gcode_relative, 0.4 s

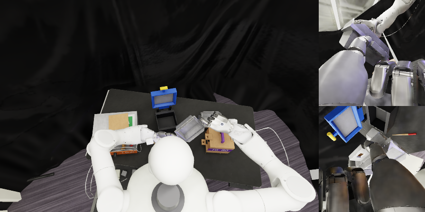R 444 -211 312, 61 52 -60, -23 -61 -76, 38, tips -44 -75 204, -42 -125 202, -23 -72 106, -6 -78 95, 15 -80 89. L 348 -65 227, -32 -68 66, -23 -61 -75, 37, tips -46 76 199, -46 127 201, -18 76 104, 0 81 93, 21 83 87. Camera 10 32 1243, 48 1 -88, 2 -100 0

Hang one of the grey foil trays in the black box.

T1 G91 G1 X0.0 Y0.0 Z0.0 A0.0 B0.0 C0.0 S0.0
T2 G91 G1 X0.3 Y-0.2 Z0.5 A-0.2 B0.1 C0.1 S52.2
